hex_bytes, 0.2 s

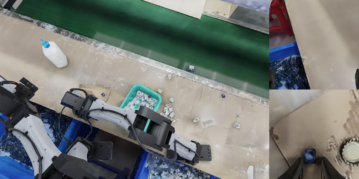R -234 797 159, -30 93 22, 57 -1 82, 24. L -482 631 188, -62 58 53, 65 0 76, 97. Camera 814, 0 96 30, 100 0 0

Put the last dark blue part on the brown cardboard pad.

8018327117E87DC809AFE800800800800800800000
